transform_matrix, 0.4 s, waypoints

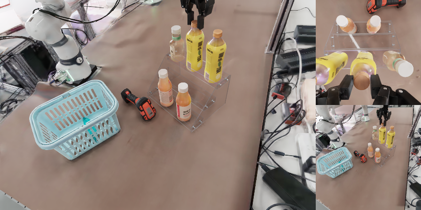R 676 70 366, 0 0 -100, -89 46 0, 30. Camera 867 -620 748, -34 56 -76, 91 39 -12
matrix: -0.463 -0.887 0.003 0.676 -0.887 0.463 0.002 0.070 -0.003 -0.002 -1.000 0.366; gripper: 0.030

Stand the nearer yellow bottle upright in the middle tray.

matrix: -0.463 -0.887 0.005 0.676 -0.887 0.463 0.002 0.069 -0.004 -0.003 -1.000 0.415; gripper: 0.000
